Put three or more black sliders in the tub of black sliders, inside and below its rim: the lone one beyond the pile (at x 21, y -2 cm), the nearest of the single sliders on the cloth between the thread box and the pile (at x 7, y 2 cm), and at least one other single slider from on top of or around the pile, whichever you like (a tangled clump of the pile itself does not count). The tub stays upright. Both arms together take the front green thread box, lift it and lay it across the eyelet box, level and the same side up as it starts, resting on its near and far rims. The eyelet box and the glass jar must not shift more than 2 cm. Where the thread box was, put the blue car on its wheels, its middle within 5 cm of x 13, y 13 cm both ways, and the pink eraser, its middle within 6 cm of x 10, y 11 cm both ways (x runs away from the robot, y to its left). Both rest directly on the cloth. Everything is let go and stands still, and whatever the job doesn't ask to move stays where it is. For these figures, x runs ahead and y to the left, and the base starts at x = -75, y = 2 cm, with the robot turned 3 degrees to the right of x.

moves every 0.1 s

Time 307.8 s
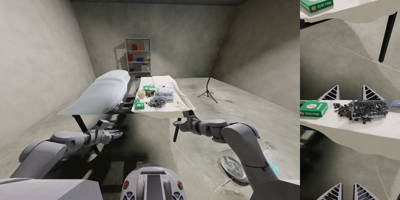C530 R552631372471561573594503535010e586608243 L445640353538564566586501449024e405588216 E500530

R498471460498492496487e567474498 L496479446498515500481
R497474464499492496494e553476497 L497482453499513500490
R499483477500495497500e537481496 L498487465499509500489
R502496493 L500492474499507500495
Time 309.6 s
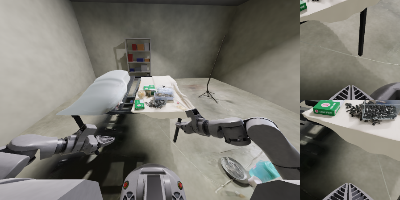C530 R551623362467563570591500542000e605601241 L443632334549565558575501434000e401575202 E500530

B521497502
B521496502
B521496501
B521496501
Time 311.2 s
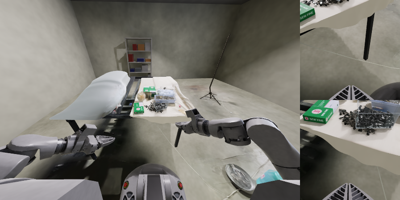C530 R551618362468563571591500541000e603595242 L443626336550565557575501433000e399570204 E500530

B521496502
B521496502
B521496502
B521496502
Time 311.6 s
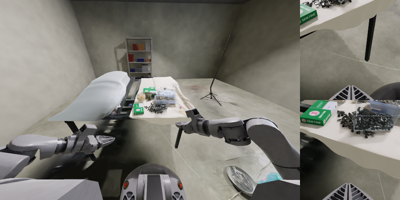C530 R549617363469563571591500540000e601595242 L441626338550565557574501433000e396569207 E500530

B521496501
B521496501
B521496501
B521496502
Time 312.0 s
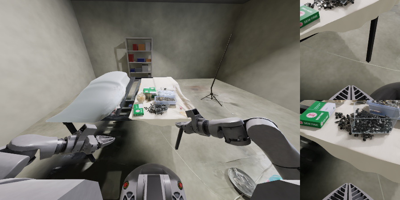C530 R548617365468563571591500541000e600595244 L440626338550565557574501433000e396569207 E500530

B521496502
B521496502
B521496502
B522496501
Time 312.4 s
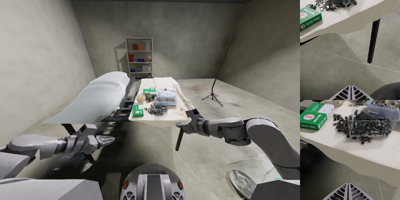C530 R551617363468563571591500541000e603594242 L443625337550565557574501433000e398568206 E500530

B522496501
B522495502
B521495502
B521495502
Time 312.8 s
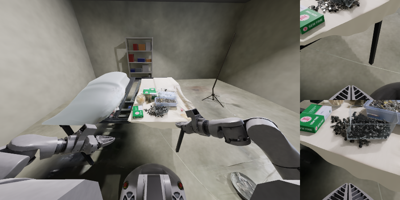C530 R550615365469563571591500540000e602593243 L442624339550565557574501433000e397567208 E500530

B521496501
B521496501
B521496502
B521496502
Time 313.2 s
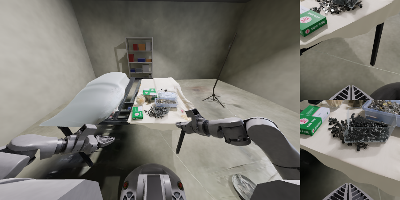C530 R550618363468563571591500541000e602595242 L442626336550565557574501433000e398570205 E500530

B521496502
B521496501
B521496501
B521496502
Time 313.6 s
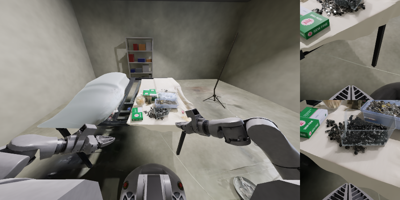C530 R549617365467563570591500542000e603595245 L442626337549565558575501434000e399569206 E500530

B521496502
B521496502
B522496501
B522496501
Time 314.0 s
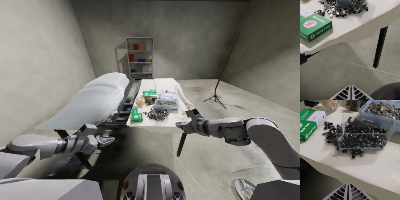C530 R549619364468563571591500542000e603597243 L442627337550565557575501434000e398571205 E500530

B522496502
B521495502
B521495502
B521495501
